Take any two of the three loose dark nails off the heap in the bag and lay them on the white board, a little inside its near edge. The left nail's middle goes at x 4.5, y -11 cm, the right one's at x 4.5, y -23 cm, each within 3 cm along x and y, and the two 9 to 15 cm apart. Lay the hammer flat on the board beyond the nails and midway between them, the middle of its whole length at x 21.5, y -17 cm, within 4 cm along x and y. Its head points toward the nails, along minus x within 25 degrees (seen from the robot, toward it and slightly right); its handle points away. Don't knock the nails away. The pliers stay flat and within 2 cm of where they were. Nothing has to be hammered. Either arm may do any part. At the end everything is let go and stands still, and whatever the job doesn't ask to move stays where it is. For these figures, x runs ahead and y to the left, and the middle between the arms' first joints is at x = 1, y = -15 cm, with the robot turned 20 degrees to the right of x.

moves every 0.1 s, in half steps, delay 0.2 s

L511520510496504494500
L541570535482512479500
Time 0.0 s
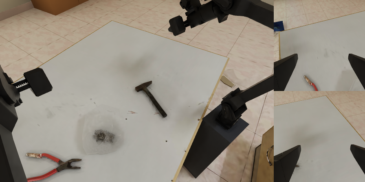C549 R542588417456564563581498559087 L416585323452562563580502559087

L586634557462522462500
L632684558444530454500
L665700531431532455500
L675690494424532462500
L659660461425526472500
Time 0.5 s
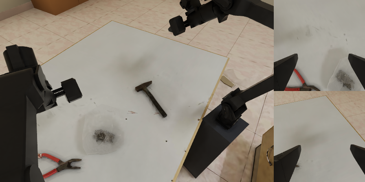C549 R542588417456564563581498559086 L441619333485590540590496543087

L622616446437520485500
L575566460460514493500
L527526482484506499500
L503504497
hold
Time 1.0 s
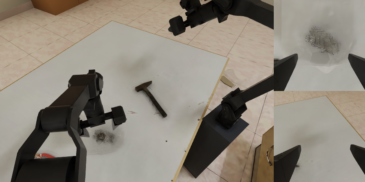C549 R542588417456564563581498559086 L467644323501600497596500529087

hold
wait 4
L497506503500496500460
L491512508500494500460
L489516509500494500460
L490516505500496500460
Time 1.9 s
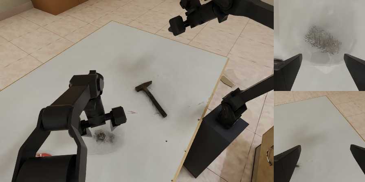C549 R542588417456564563581498559086 L466645324501600498595500531050

L492514506500496500481
L492512504500496500494
L494510506500496500507
L494510504
L494508504
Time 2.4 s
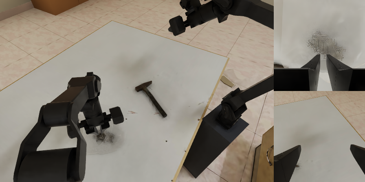C549 R542588417456564563581498559086 L464648325501600498594500535005

L494508504500496500500
L494508504
L494508504
L494506504500498500500
L494506504
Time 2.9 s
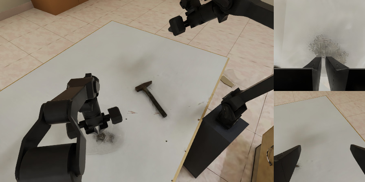C549 R542588417456564563581498559086 L463650326501600498593500537006

L495508503500496500500
L496508505
L495508503
L494508504500498500500
L497506503
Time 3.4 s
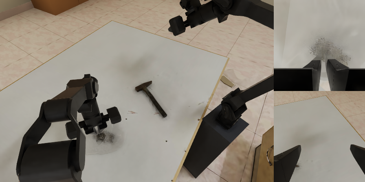C549 R542588417456564563581498559086 L462651327501600498592500539006

hold
hold
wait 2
L500504500
L503508499
L503514499
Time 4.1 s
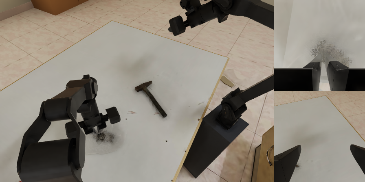C549 R542588417456564563581498559086 L461653327501600498592500539006

L501516498
L500512500
L500508500
L501506498498498499495
L501504498498498499495
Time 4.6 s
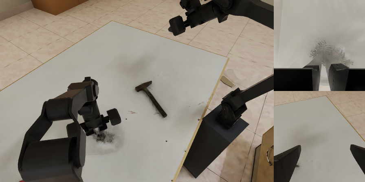C549 R542588417456564563581498559086 L461655327501600498592500539006

hold
hold
hold
L500490500
L501478498
L503470499
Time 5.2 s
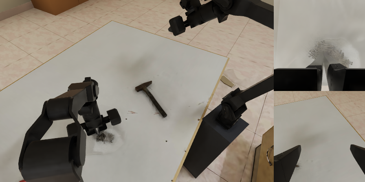C549 R542588417456564563581498559086 L461655327501600498592500540000

L506468500
L506470500
L508468501
L508470501
L504482501
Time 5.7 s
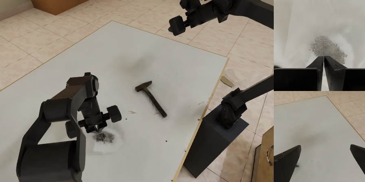C549 R542588417456564563581498559086 L463647327501600497592500540000

L501492503
hold
hold
hold
L508500503502504501500
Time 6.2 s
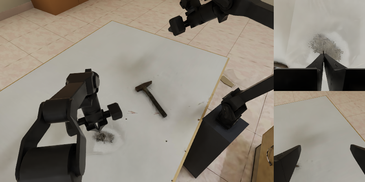C549 R542588417456564563581498559086 L463646327501600498592500540000

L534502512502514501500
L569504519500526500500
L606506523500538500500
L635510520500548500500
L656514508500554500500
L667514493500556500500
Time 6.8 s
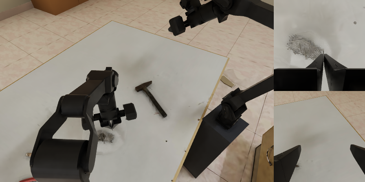C549 R542588417456564563581498559086 L483647331500600498599500516000

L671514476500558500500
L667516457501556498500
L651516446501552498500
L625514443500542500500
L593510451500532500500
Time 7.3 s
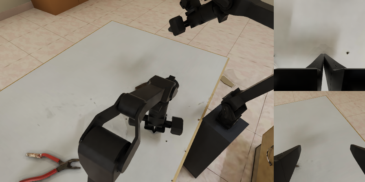C549 R542588417456564563581498559086 L526652322499600498594500465000

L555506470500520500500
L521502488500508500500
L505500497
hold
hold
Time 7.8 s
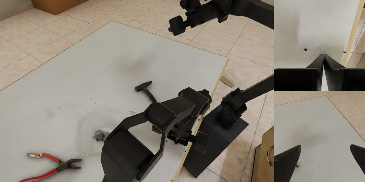C549 R542588417456564563581498559086 L536653317499600498589500454000

hold
L487498508500496500500
L451498526500488500500
L407498544500476500500
L369498551500466500500
L349498546500460500500
L344498531500460500500
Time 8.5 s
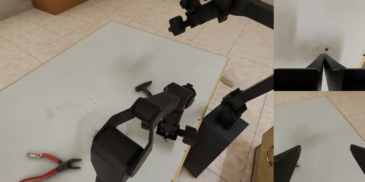C549 R542588417456564563581498559086 L520653324499600497595500468000

L356500514500464500500
L386502501500470500500
L429500497500480500500
L473498497503492499500
hold
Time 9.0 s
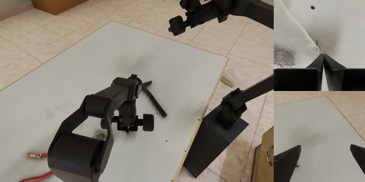C549 R542588417456564563581498559086 L488652327500600497600500496000

hold
hold
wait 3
L503510510500500500514
L503520516499500502512
L504524520499500502511
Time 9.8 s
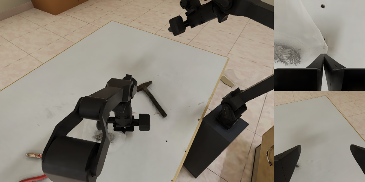C549 R542588417456564563581498559086 L488653328500600498600500497001

L504520518
L503518510
L501518503
L498514499
L498508499
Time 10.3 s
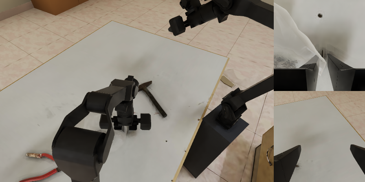C549 R542588417456564563581498559086 L489657331500600498600500496013

L501508498498500499488
L499508497498500499488
L499508497
L497508497
L497508497
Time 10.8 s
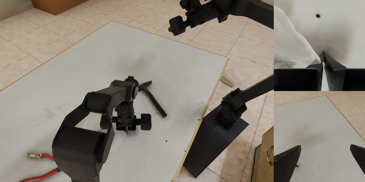C549 R542588417456564563581498559086 L490657331502600498600498496000

L495508496
L495496496
L496482499
L496486499
L503482499
L506476500
L507472498
L507472498
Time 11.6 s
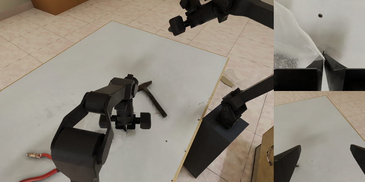C549 R542588417456564563581498559086 L490653331500600498600500496000

L509474499
L504482499
L502494501
hold
hold
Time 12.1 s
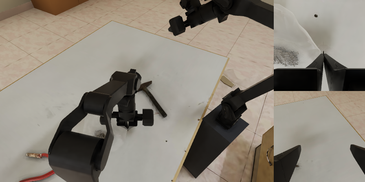C549 R542588417456564563581498559086 L491649331500600498600500496000

L513502500500504500500
L545504498500512500500
L589506492500524500500
L627508482500534500500
L646512467500540500500
L647512453500540500500
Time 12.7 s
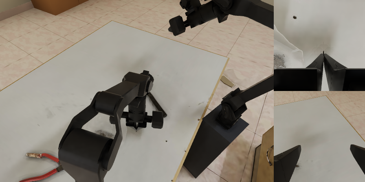C549 R542588417456564563581498559086 L506650329500600498598500481000

L633512444500538500500
L605510445500530500500
L565508463500518500500
L524504485500506500500
L503502497
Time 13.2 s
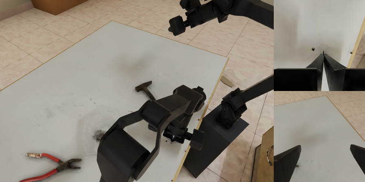C549 R542588417456564563581498559086 L535653317499600498589500454000

hold
hold
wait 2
L500508500
L502514501
L500518500
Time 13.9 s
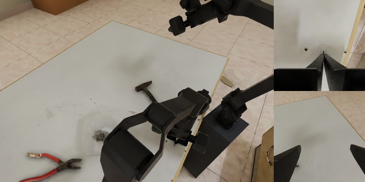C549 R542588417456564563581498559086 L536654317499600498589500454000

L500516500
L500514500
L500510500
L500506500
L500504500
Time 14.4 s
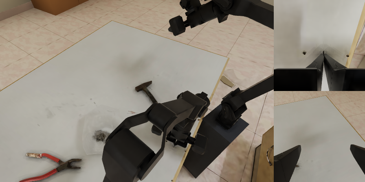C549 R542588417456564563581498559086 L536657317499600498589500454000

L498504499500500500514
L498502499500500500509
L500502500500500500507
hold
L501500498500500500507
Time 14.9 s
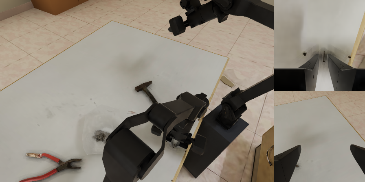C549 R542588417456564563581498559086 L535657317499600498589500454002

hold
hold
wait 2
L500488500
L500476500
L502468501
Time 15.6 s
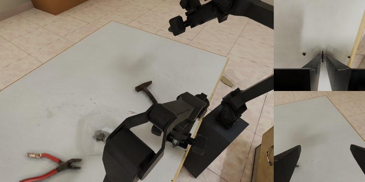C549 R542588417456564563581498559086 L536657317499600498589500454008

L499474502
L500488500
L501494503
hold
hold
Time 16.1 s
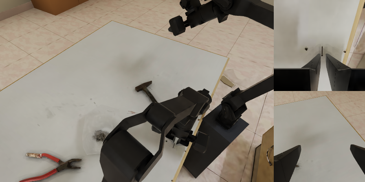C549 R542588417456564563581498559086 L536652317499600498589500454008

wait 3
L490500505500498500500
L466500520500488500500
L430500538500476500500
L396498551500464500500
L367500550498456499500
